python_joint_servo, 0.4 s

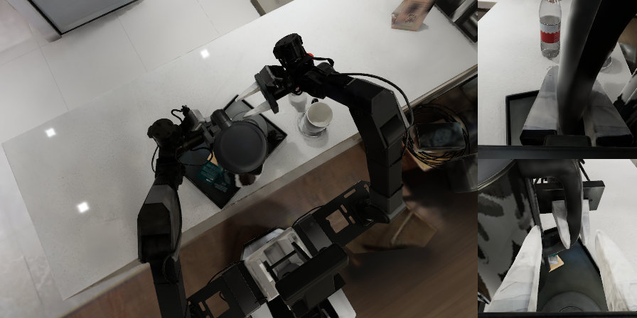R joints 9 126 -94 13 74 -44, 432 -112 270, 5 98 -19, 100 -6 -3, 46. L joints -29 142 -96 -35 -60 10, 448 -58 214, 3 -99 -10, -100 -4 5, 21. Camera 174 56 955, 20 -12 -97, -51 -86 0
right.servo_j([0.150, 2.203, -1.638, 0.223, 1.289, -0.767])
right.gripper.move(0.046)
left.servo_j([-0.503, 2.486, -1.680, -0.607, -1.042, 0.172])
left.gripper.move(0.021)

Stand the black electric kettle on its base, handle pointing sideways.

right.servo_j([0.005, 2.102, -1.452, 0.273, 1.269, -0.900])
right.gripper.move(0.052)
left.servo_j([-0.531, 2.416, -1.460, -0.816, -0.849, 0.091])
left.gripper.move(0.000)
